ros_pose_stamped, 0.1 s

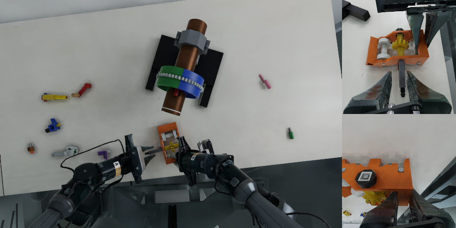R 143 -23 50, -11 48 -87, -98 -20 1, 18. L 178 70 68, 14 -69 -71, -98 -19 -1, 28. Camera 296 -17 696, 2 1 -100, -5 -100 -1
right_pose: {position: {x: 0.1431, y: -0.0226, z: 0.0502}, orientation: {x: -0.750, y: 0.610, z: 0.200, w: 0.158}}
right_gripper: {position: 0.0180}
left_pose: {position: {x: 0.1778, y: 0.0702, z: 0.0679}, orientation: {x: 0.713, y: -0.590, z: 0.297, w: 0.237}}
left_gripper: {position: 0.0276}

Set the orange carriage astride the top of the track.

right_gripper: {position: 0.0000}
left_pose: {position: {x: 0.1738, y: 0.0805, z: 0.0753}, orientation: {x: 0.716, y: -0.589, z: 0.291, w: 0.237}}
left_gripper: {position: 0.0284}
